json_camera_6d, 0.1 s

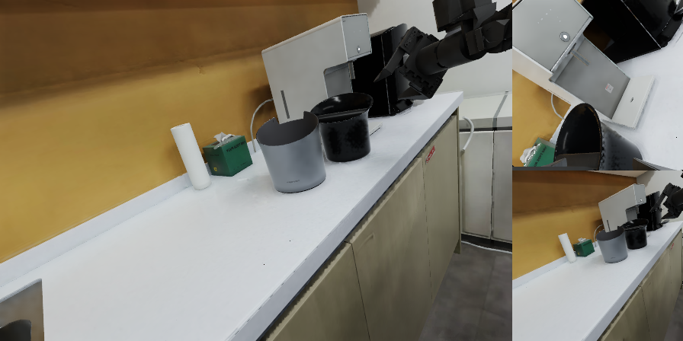R 328 -203 613, -8 -13 99, 85 50 14, 74. Camera 279, -28 -91 -32
{"arm": {"position": [0.328, -0.203, 0.613], "rotation": [0.516, -0.854, -0.070, 0.852, 0.504, 0.140], "gripper": 0.074}}

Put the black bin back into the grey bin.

{"arm": {"position": [0.327, -0.206, 0.624], "rotation": [0.510, -0.856, -0.084, 0.858, 0.498, 0.127], "gripper": 0.074}}
